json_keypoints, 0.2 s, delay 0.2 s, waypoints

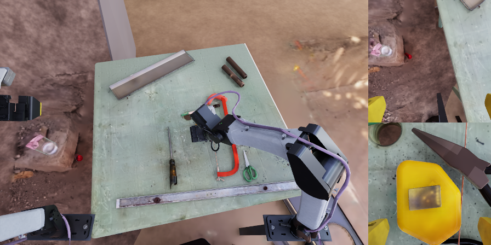R 347 -107 38, 46 7 -88, 17 -99 1, 82. L 278 441 313, 48 1 -88, -1 -100 -1, 94. Camera -26 -18 782, 49 0 -87, 0 -100 0
{"right": {"points": [290.7, -116.1, 144.1, 337.9, -57.0, 37.9, 355.1, -157.6, 38.5]}, "left": {"points": [220.7, 440.4, 418.0, 277.9, 384.3, 311.9, 278.8, 498.7, 313.5]}}

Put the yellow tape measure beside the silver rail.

{"right": {"points": [302.7, -111.6, 136.6, 351.9, -50.3, 32.3, 369.6, -151.7, 31.9]}, "left": {"points": [220.6, 440.4, 418.1, 277.9, 384.3, 312.1, 278.9, 498.7, 313.8]}}
